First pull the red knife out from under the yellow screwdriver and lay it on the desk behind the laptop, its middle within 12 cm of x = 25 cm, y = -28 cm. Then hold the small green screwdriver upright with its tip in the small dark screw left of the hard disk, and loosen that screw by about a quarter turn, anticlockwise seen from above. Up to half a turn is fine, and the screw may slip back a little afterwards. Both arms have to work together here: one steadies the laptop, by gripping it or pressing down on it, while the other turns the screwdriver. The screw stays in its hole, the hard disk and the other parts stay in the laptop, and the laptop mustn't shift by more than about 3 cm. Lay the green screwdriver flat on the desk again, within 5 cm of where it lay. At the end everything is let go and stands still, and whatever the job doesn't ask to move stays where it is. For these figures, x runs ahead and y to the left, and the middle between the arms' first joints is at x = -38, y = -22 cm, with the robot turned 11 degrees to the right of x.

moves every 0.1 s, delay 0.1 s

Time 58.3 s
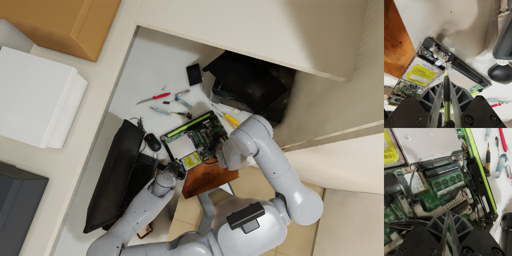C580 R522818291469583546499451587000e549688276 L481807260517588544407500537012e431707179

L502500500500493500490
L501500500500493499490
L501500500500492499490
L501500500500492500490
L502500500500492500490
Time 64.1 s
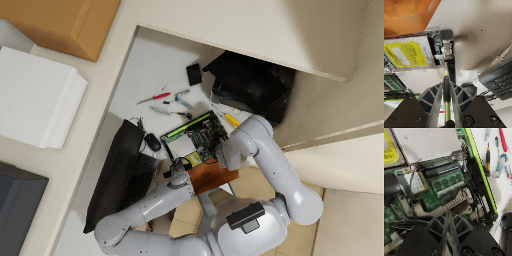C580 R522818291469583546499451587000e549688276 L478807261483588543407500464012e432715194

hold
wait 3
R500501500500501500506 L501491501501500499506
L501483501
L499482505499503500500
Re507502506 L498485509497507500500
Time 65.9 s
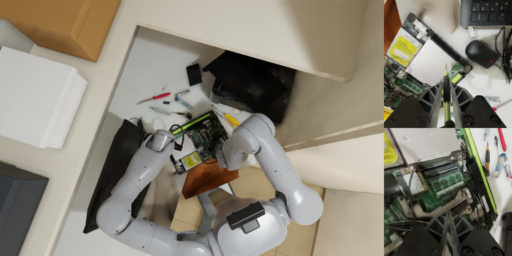C580 R522818291469583546500451587000e551688278 L474794285506599510408502540012e440700213

Re505501504 L485500544488528508500e560472565
Re505501504 L484502546487530509500e570486567
L485507539488528509500e567501558
L487512532490524508500e558517546
R501493499 L493525518494514506500
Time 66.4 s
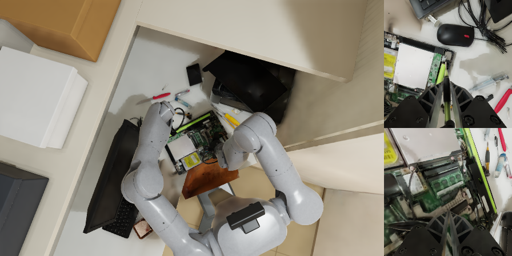C580 R522818291469583546500451587000e552688279 L469796302498600491434505575012e463693238

R501486499 L498536505496508503500
R499480501 L502533500497506501500
R498478503 L504526500498504501500
R499479503 L506519502
R499480503 L509516503
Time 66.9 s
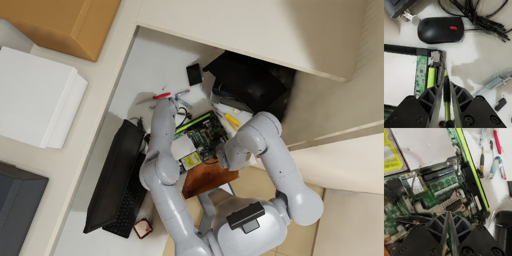C580 R523811290469584546500452588000e554682277 L468810306492599487444506583012e474705246

R499487502 L509514505
R499494502 L508514504
L508514504
L507515503
L506516502
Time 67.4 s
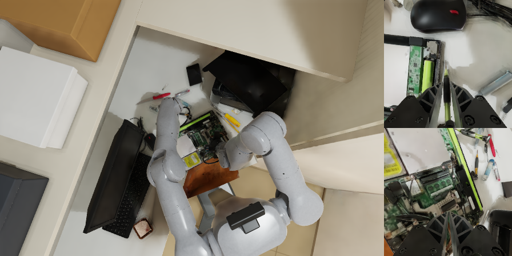C580 R522808290469583546500452588000e555678276 L472816308491599487444506583012e479713248

L505517501
L504517500
L504517500
L503510499
L503504499
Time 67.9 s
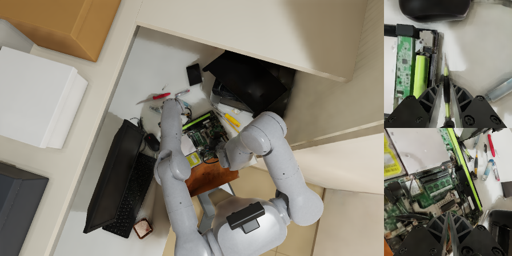C580 R522807291469583546500452588000e556678276 L473823309491599487444506583012e483721248

L502502499
L502502499
L502502499
L502502499
L502502499
L502502499
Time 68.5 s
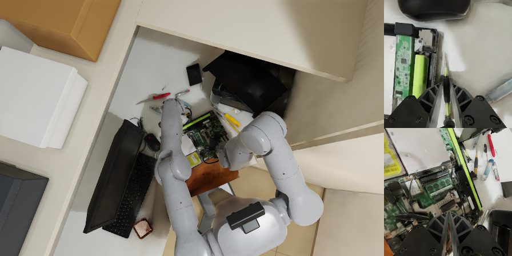C580 R522807291469583546500452587000e556678276 L473824309491599487444506583012e483722248

R500500500500500500540 L502502499500500499514
R500500500500500500540 L502502499500500499505
R500500500500500500531
R500500500500500500512
hold
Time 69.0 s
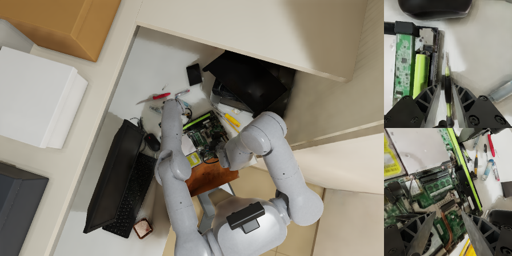C580 R522807291469583546500452587043e556678276 L474824309492599486444507583017e483722248

hold
hold
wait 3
L500491501
L501483502
L501476505
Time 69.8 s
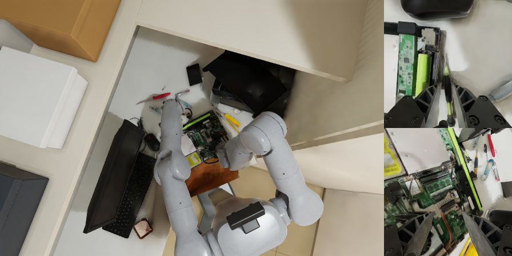C580 R522807291469583546500452587044e556678276 L474821309492599486444507583017e482719249

L501475504
L501472504500500501516
L501469503500500501516
L501471503500500500520
L500475503500500500513
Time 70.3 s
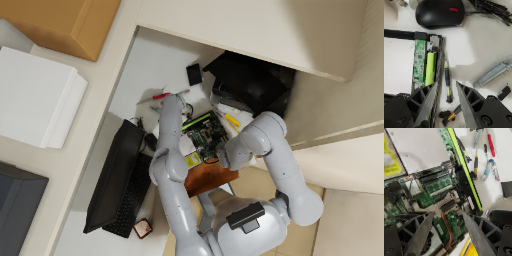C580 R522807291469583546500452587044e556678276 L475809310492599486444507583035e480710249

L499486502501500500507
L500495501
hold
hold
hold
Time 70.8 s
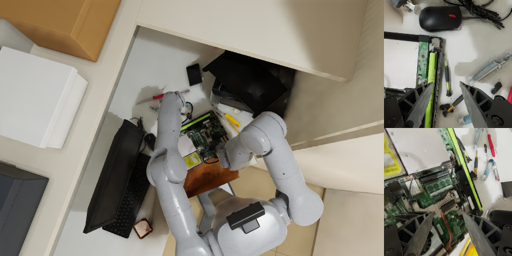C580 R522807291469583546500452587044e556678276 L475805311492599487445506583044e479705249

hold
hold
hold
hold
hold
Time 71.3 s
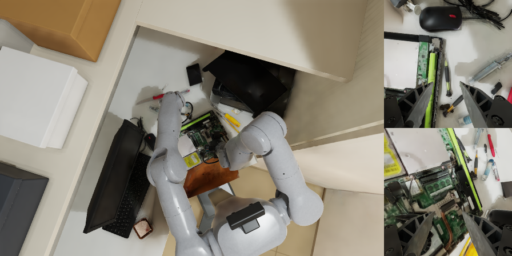C580 R522807291469583546500452587044e556678276 L475805311492599487444506583044e479705249

hold
hold
hold
hold
hold
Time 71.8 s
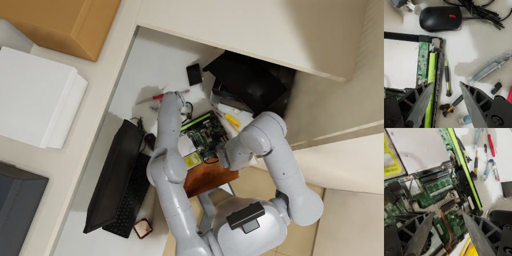C580 R522807291469583546500452587044e556678276 L475805311492599487444506583044e479705249

done
